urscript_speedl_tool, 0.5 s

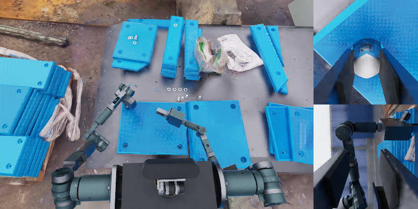R 20 1112 383, -90 1 43, -1 100 -4, 30. L -207 1330 501, 0 100 -5, 81 -3 -59, 22. Camera 1396, 0 93 36, 100 -1 0

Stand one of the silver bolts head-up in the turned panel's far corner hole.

speedl(in_tool([0.000, 0.000, 0.000, 0.00, 0.00, 0.00]), a=5) # right
rq_move(159) # right
speedl(in_tool([-0.002, 0.001, 0.017, 0.00, 0.00, 0.00]), a=5) # left
rq_move(207) # left
